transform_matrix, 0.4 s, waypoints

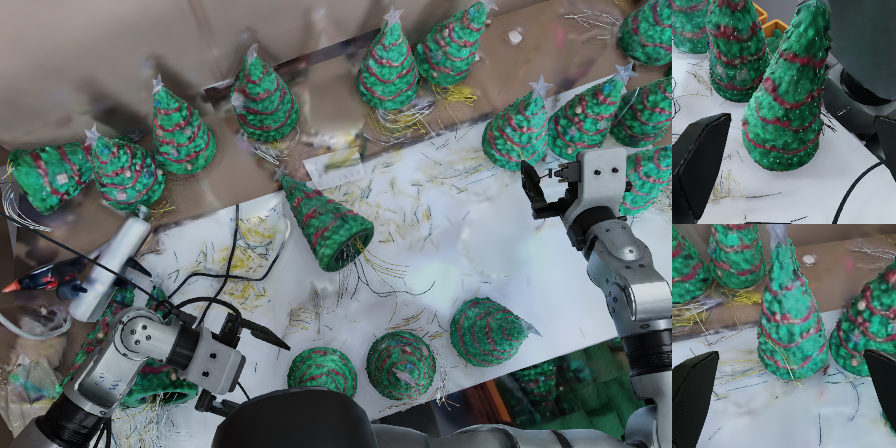R 310 -370 167, 86 -7 -50, -9 -100 -1, 81. L 116 59 148, -50 -73 -46, -83 56 1, 81. Camera 136 -31 855, 22 -5 -97, -21 -98 0
right matrix: 0.500 -0.086 0.862 0.310 -0.056 -0.996 -0.067 -0.370 0.864 -0.015 -0.503 0.167; gripper: 0.081
left matrix: -0.253 -0.827 -0.501 0.116 -0.388 0.562 -0.731 0.059 0.886 0.010 -0.463 0.148; gripper: 0.081

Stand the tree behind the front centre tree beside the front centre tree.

right matrix: 0.509 -0.181 0.842 0.323 -0.101 -0.983 -0.150 -0.378 0.855 -0.009 -0.519 0.153; gripper: 0.082
left matrix: -0.247 -0.832 -0.497 0.116 -0.391 0.554 -0.735 0.058 0.887 0.012 -0.462 0.148; gripper: 0.082
